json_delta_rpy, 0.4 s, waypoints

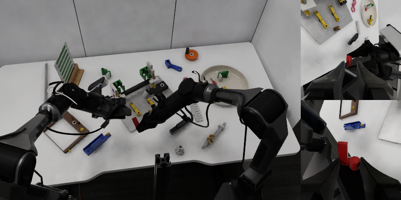R 214 13 152, -12 71 -69, 59 -51 -63, 39. L 235 69 210, 10 -71 -70, -13 -71 70, 22. Camera -291 43 1039, 57 -6 -82, -10 -99 0

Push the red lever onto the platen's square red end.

{"right": {"position": {"x": 2.3, "y": -0.8, "z": 5.9}, "rotation": {"roll": 0.5, "pitch": -0.5, "yaw": -0.3}, "grip": 0.00}, "left": {"position": {"x": 0.1, "y": 0.1, "z": 0.0}, "grip": 0.21}}
